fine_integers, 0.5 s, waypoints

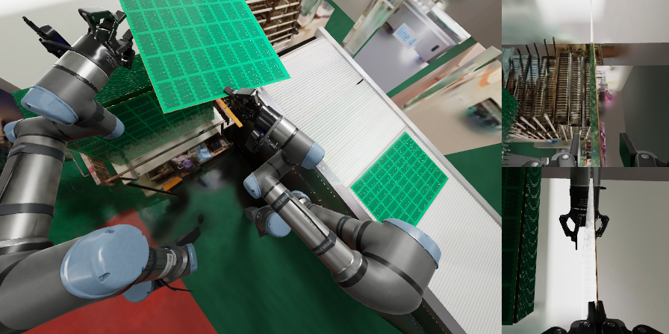R 476 -194 331, 82 57 4, -5 -1 100, 4. L 749 27 330, 80 -60 0, 0 0 100, 40. Camera 182 -100 674, 18 -23 -96, -32 -93 16
47568,-19401,33065,8132,16046,16545,358,74887,2698,32992,14454,7302,7263,3953

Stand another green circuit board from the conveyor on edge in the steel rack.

47569,-19401,33066,8131,16055,16545,6,75159,1759,33112,14436,7350,7313,3923
